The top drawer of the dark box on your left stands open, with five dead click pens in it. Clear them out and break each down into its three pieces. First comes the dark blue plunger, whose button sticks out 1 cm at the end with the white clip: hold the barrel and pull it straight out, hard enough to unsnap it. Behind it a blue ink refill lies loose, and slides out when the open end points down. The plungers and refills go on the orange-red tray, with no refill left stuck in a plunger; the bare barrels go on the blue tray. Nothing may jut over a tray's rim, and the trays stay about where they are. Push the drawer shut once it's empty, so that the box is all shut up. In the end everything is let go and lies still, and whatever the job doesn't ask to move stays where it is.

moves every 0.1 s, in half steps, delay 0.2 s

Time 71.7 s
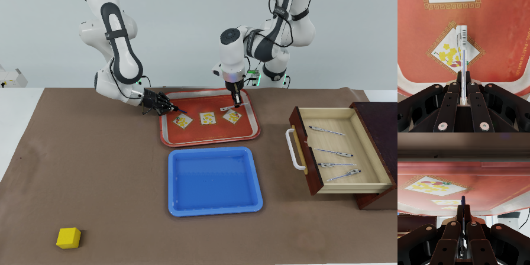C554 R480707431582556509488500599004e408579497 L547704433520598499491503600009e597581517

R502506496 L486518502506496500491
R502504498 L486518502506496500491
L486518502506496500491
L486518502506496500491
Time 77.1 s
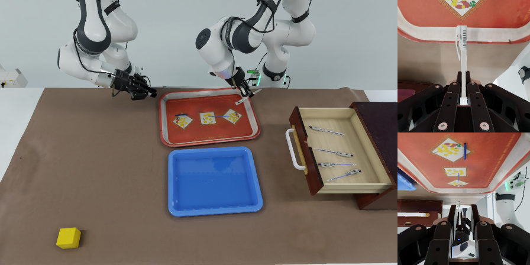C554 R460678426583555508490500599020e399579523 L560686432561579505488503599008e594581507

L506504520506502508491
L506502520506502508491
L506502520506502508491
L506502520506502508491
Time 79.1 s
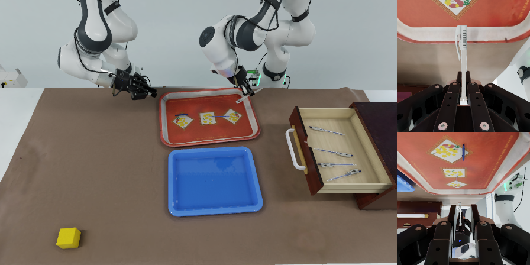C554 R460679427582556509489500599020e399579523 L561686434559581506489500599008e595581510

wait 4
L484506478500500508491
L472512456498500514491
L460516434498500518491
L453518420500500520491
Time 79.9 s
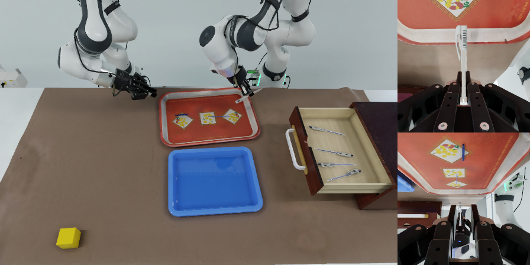C554 R460679427582556509489500599020e399579523 L560686433557582505490501600008e595581510

L445522410504500522491
L454522428506498514491
L452528424508498514491
L447532418506498516491
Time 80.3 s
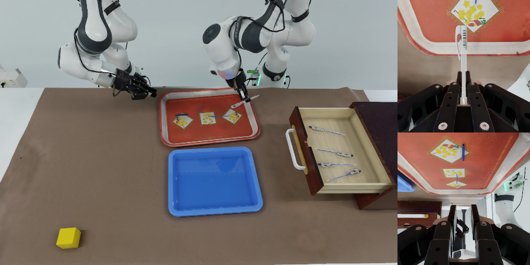C554 R460679427582556509489500599020e399579523 L556686426549587501492504600008e595581509

L441534406506500520491
L456530424506500514491
L457530420506500514491
L453532414504500516491
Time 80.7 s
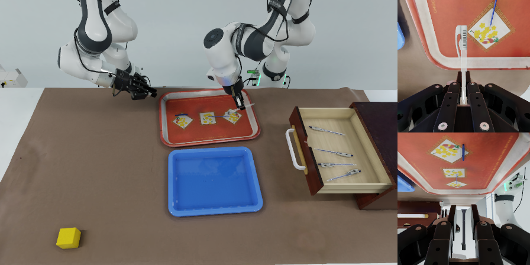C554 R460679427582556509489500599020e399579523 L549688416541591500492503600008e594581501

L445532404504500520491
L458530422504500514491
L459532420506500514491
L453534414506500516491
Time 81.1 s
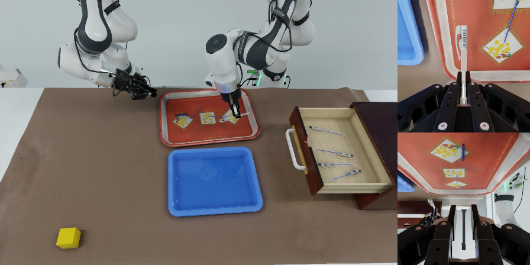C554 R460679427582556509489500599020e399579523 L543690407532595499493503600008e594583493

L447536404504500520491
L459534420506498514491
L457538418506498516491
L453538414506500518491
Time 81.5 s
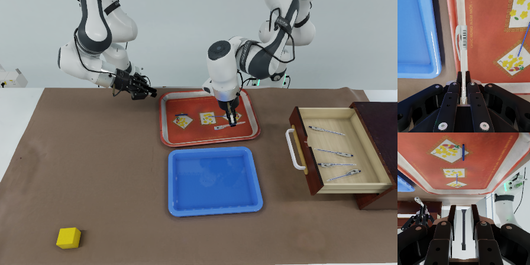C554 R460679427582556509489500599020e399579523 L538692397524597498494503600008e593585485

L447538404506500522491
L458536424506498516491
L456544422508498516491
L453550418508498518491
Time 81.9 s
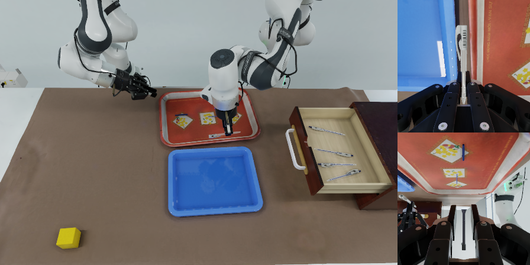C554 R460679427582556509489500599020e399579523 L532694387516599497495504600008e593588477

L453550420506498518491
L458566426508498518491
L464576436508498516491
L470578444508498514491
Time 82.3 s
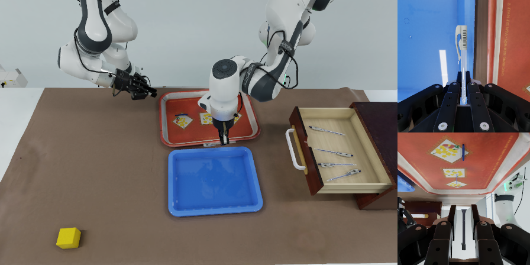C554 R460679427582556509489500599020e399579523 L526697377507600497495504600008e592593469

L476570454508498510491
L482562464506498508491
L488556472506496504491
L492552478506496502491
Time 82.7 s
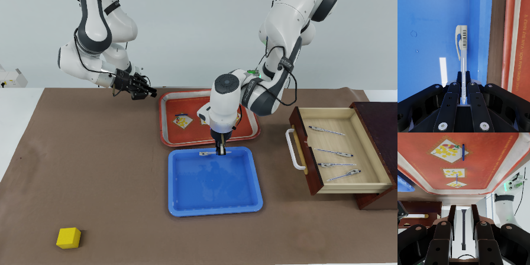C554 R460679427582556509489500599020e399579523 L523704372502600498496503600008e592597462

L496548480
L496548480
L496548478
L496550480
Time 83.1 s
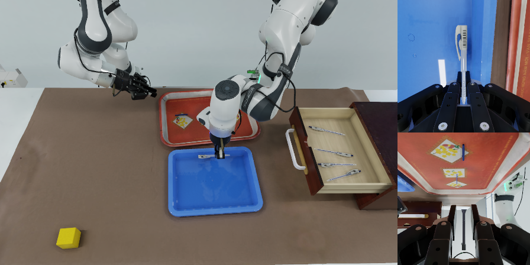C554 R460679427582556509489500599020e399579523 L522708371500600499496501600008e591599460

L496550480
L496544480
L496538480
L498534480
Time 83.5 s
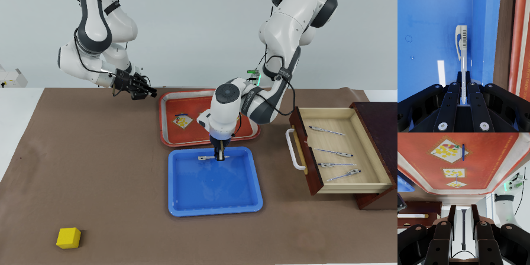C554 R460679427582556509489500599020e399579523 L522711371500600499496501600008e591600459

L498530480
L498530480
L498530480
L498530480
L498530480
L498530482
L496526488
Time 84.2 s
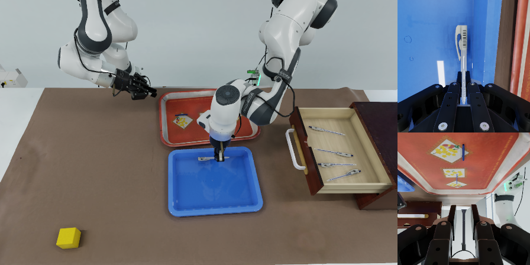C554 R460679427582556509489500599020e399579523 L522712370499600499496501600008e591601458

L496518494
L498506498
hold
L502498506
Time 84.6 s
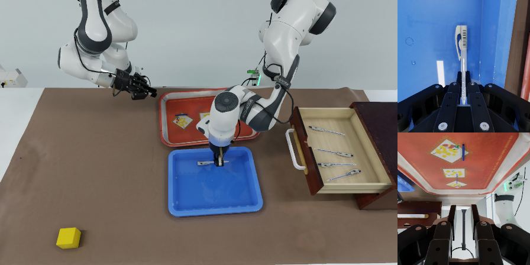C554 R460679427582556509489500599020e399579523 L521715368500600500495500600008e591604455

L504498506
L504498506
L504498506
L504498506
L504498506
L504498506
L504498504
L504498504500500500514
L504498504500500500508
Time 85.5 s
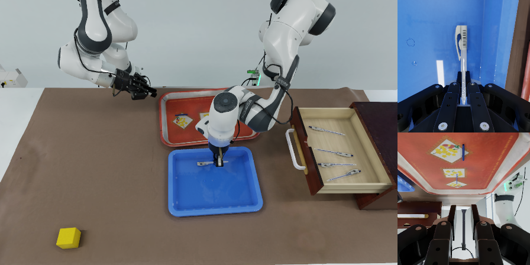C554 R460679427582556509489500599020e399579523 L521716368500600500494500600008e591604454

L504498504500500500508
L504498504
L502498504
L502498504
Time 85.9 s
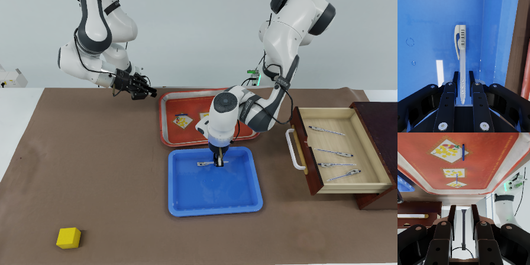C554 R460679427582556509489500599020e399579523 L521715368500600500494500600017e591604454

L502498504
L502498504
L502498504
L502498504
L502498504
L502498504
L502470504
L502444504
L512416504
L522396506500502502500
L528388508
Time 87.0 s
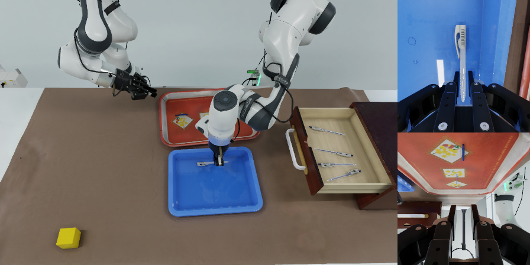C554 R460679427582556509489500599020e399579523 L521714368500600500494500600016e591604455

L524414508502504504500
L536428510504508504500
L546436514504510504500
L558434516504512504500
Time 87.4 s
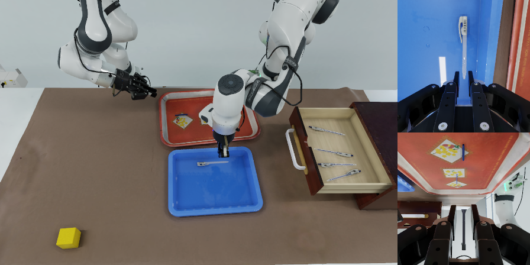C554 R460679427582556509489500599020e399579523 L525699368502600498494502600016e593598461

L546448516504510504500
L554446520504510504511
L560446522504512504511
L570444522504512506511
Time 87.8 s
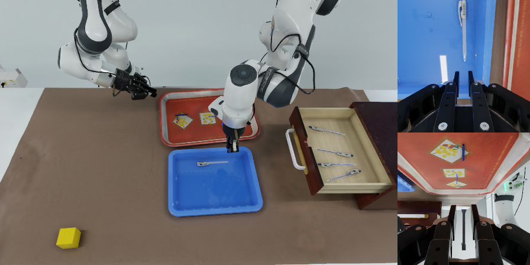C554 R460679427582556509489500599020e399579523 L533691368502600498496502600016e596594466

L556454520502510506500
L558452522502510504500
L560450524502512504500
L568444524502514504500
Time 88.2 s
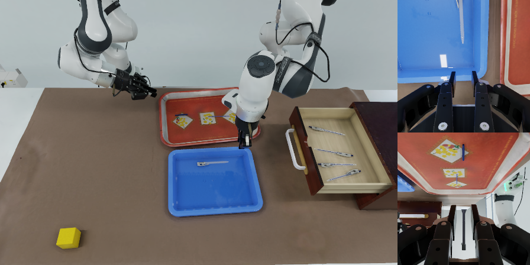C554 R460679427582556509489500599020e399579523 L543685369502600499499501600027e598590472

L554454518502512504500
R506494494 L558452518502512504500
R512486488500498500500 L562452520502512504500
R520480484 L570448520502514506500
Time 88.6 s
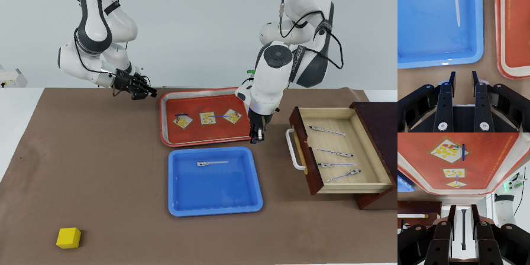C554 R460679427582556509489500599020e400579523 L552678371502600499503501600027e600586479

R520480484 L556456518502512506500
R528472476500496502500 L560456518502512506500
R536466470 L564458520502512504500
R542460464502494502500 L572456520502514506500
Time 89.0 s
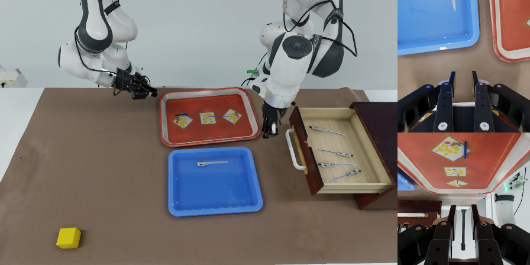C554 R461677426582557509489501599020e400579523 L562673373502600500507500600027e601584484

R538468470504494502500 L556464518500512506500
R538470468504494502500 L560466518500512506500
R540472466504494502500 L564468520500512506500
R542468462504492502500 L574466522500514506500
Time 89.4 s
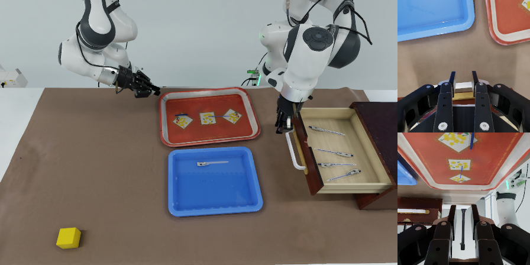C554 R465672423581557509487502599020e400579522 L573668374502600500510500599027e602583489

R536476470504494502500 L556472518500512506500
R538474468504492502500 L560474518500512506500
R538474466504492504500 L564478520500512506500
R542468464504492504500 L574480520500514506500
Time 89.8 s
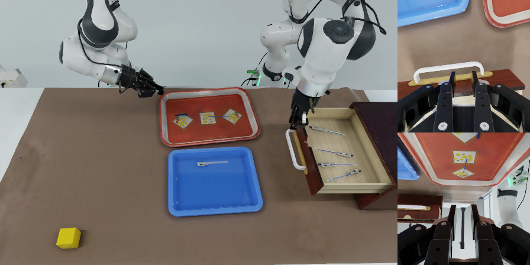C554 R469667419581557511485502599020e401579519 L584664376502600500514500599027e602582493

R536474470504494504500 L556482518500512506500
R538474468504494504500 L558484518500512506500
R538472468504492504500 L562486518500514506500
R542468464504492504500 L574488520500514508500
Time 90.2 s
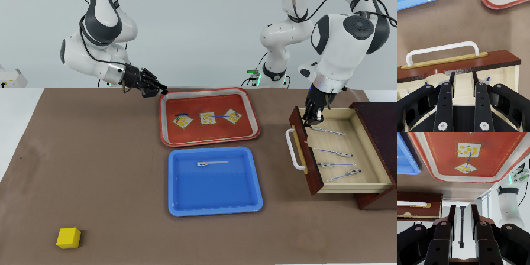C554 R473663415580558512483502599020e402578516 L596663377503600500517500599027e603581496

R536476468504494504500 L556490516500512508500
R538476466504494504500 L558490516500512508500
R538474466504492504500 L560492516500514506500
R542468464502492504500 L572492518500516506500
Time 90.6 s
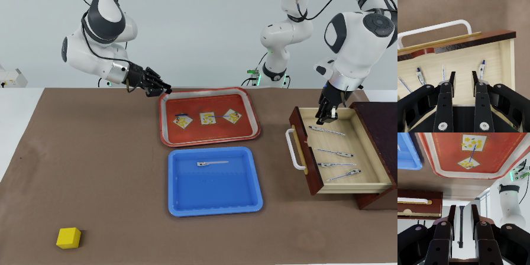C554 R477659411580559514481502598020e403578512 L608662379502600500520499598027e604581498

R536474468502492504500 L554492516500512506500
R540472466502492504500 L556506516498512506500
R542470464504492504500 L554520516498512506500
R544466462504492504500 L558528514498514506500
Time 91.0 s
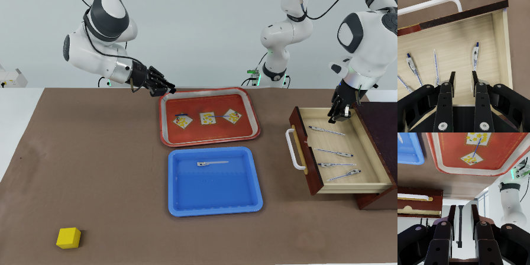C554 R481655408579560516479502598020e404578509 L618663381502600501524499597027e605581499

R548464458504492504500 L548544510496512504500
R548464458502492504500 L532550506496510504500
R546468460502492504500 L518552502496508504500
R538476466502494504500 L508538498496508504500
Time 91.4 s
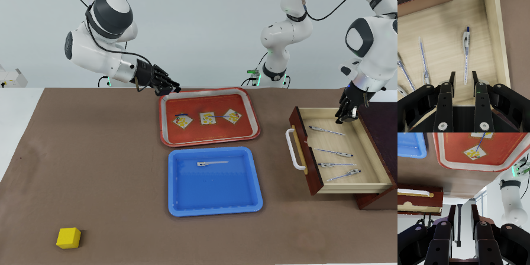C554 R486649404578560518476502597020e405578504 L628668384501600502526498596027e606580499

R528488476504496504500 L504532494496508504500
R518496484 L504526490496508504500
R514500490 L504524490496506504500
R512500494 L504522488496506504500
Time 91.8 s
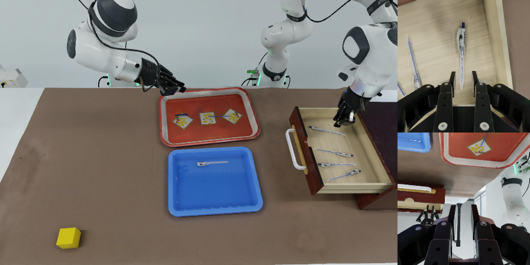C554 R490645400577561519475502597020e406578500 L630674386501600502527498596027e607580499

R510498494 L504522486496506504500
R510498494 L502520486496506504500
R510498494 L502520486496508504500
R510498494 L502520484496508504500
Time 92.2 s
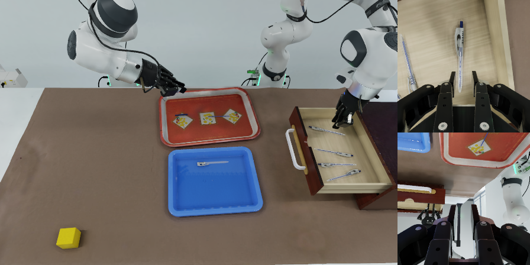C554 R490646400577561520475501597020e406578499 L630678386501600501527498596027e607580499

R510498494 L502514484498508504500
R510498494 L502510482498506504500
R508500494 L502506480498506504500
R504502496 L502504480498506504500
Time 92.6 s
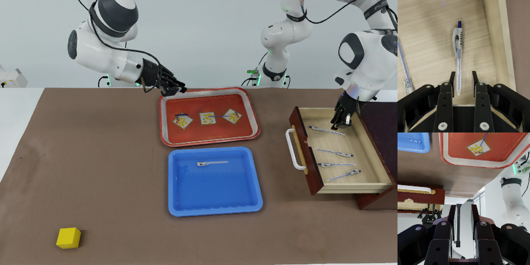C554 R491645399576561520474500597020e406578499 L630680387501600501527499596027e607580499

L502504480498506504500
L502504480498506504500
L502504480498506504500
R496498502 L502504480498506504500
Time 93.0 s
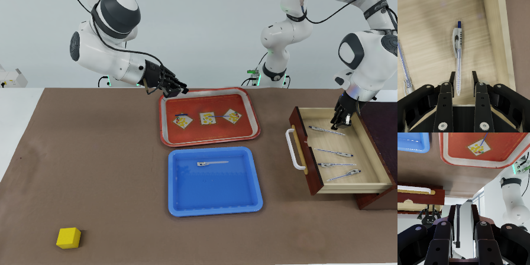C554 R492646399576562521474499596020e407579497 L630680387501600501527499596027e607580499

R498498502 L502504480498506504500
R498498502 L500502482
R498498504 L498500486
R498498504 L496498490
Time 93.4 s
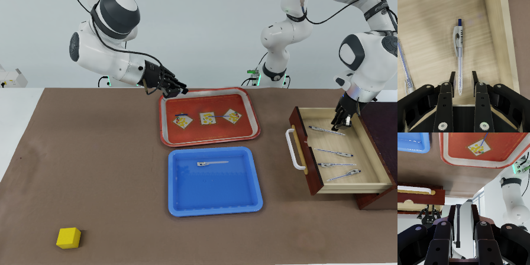C554 R492646398576562521474499596020e407579496 L631681386501600501529499596027e607581499

R498498504 L496496490
R498498504 L496494492
R498498504 L496494492
R498498502 L496494492
L496494492
L496496492
R500498504 L496496494
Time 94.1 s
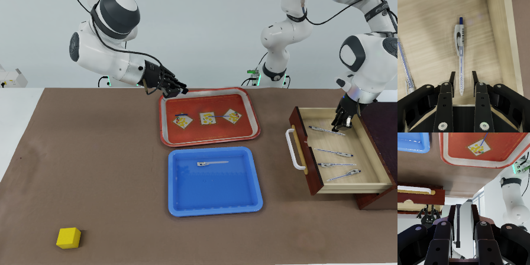C554 R492646398576562521474499596020e407579496 L631682385501600501530499595027e607581498

R500498504 L498498496
R500498504
hold
hold
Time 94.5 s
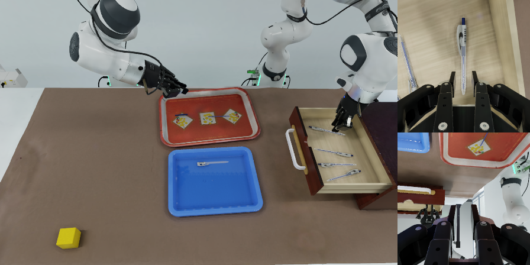C554 R492646398576562521474499596020e407579496 L631681385500600500530500595027e607581498

hold
hold
hold
hold
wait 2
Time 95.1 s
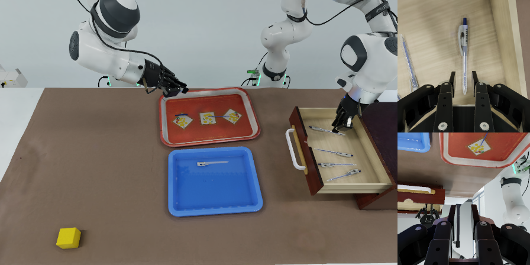C554 R492645399576562521474500596020e407579497 L631681384500600500530500595027e608581497

L496508502
L494516502
L492524502
L492528502
L492530500
L492524500
L492524500
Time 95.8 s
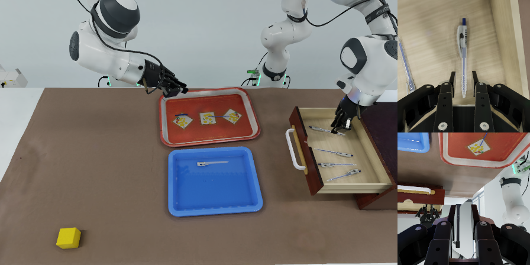C554 R492645399576562521474499596020e407579497 L631683385499600501530499595027e608581496

L492522500
L492524502
L492524502
L492518502
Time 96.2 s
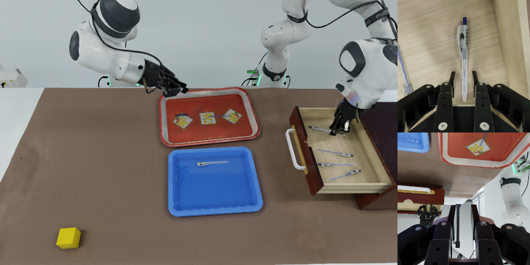C554 R492645399576562521474499596020e407579497 L631686384499600502530499595027e608581495

L492514500
L492510500
L492510500
L492510500
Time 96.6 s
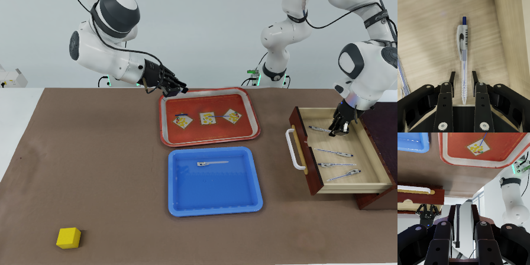C554 R492645399576562521474499596020e407579497 L631687384499600502530499595027e609581494

L492510500
L492510502
L492510502
L492510504
L492510504
L492510504
L492510504
L492510504
L492510504496500498473
L492510504496500498473
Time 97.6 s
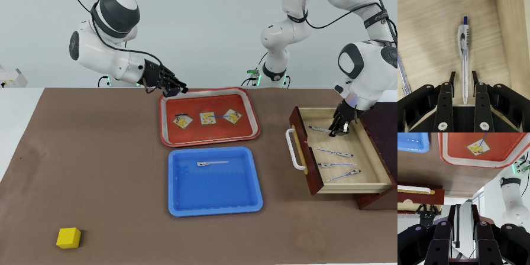C554 R492645399576562521474499596020e407579497 L631687384499600501530499595027e609581494

L492510504498500498473
L494510508498500498488
L494510506498500498491
L494510506498500498491
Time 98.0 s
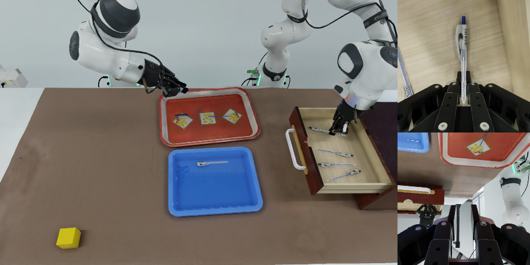C554 R492645399576562521474500596020e407579497 L630687384499600500530500595009e609581495

L494510506498500498491
L494510506
L494510506
L494510506
L494510506
R524498500 L490486504
R546496502 L488462502
R574492504 L484434498
R594488505 L480406496
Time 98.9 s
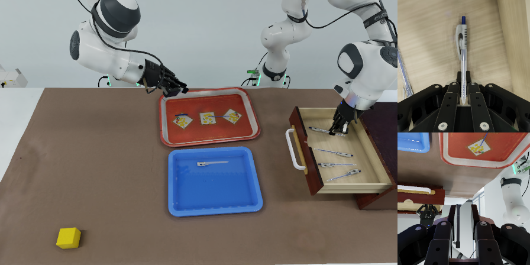C554 R492645399576562521474500596020e407579497 L630687384499600500530500595009e608581495

R596484501 L482396500
R600482497 L482388504502490500491
R602480491504502494500 L482386506502482504491
R600482487506502494500 L484392506502478504491
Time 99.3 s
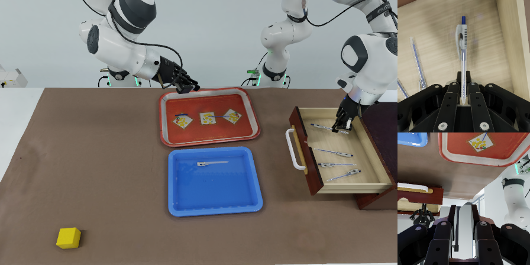C554 R501645402574564520473501596020e408579498 L629680381499600499532501595009e608581496

R606482487506502494500 L482400512502470508491
R612482487506502494500 L480406518504464510491
R606482487506500494500 L482418522504464512491
R608482489508500494500 L470436538504464514491
